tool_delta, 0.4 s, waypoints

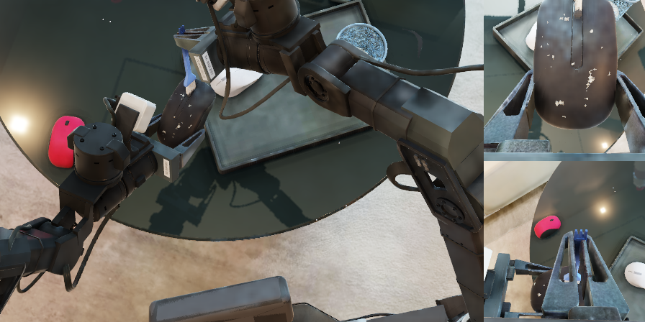R -76 767 348, -78 53 34, 57 37 74, 6. L -93 879 256, 55 50 66, 83 -29 -47, 62. Camera 1081, 0 97 23, 100 0 0

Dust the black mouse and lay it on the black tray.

R483456506501500500494 L500500501500499500458
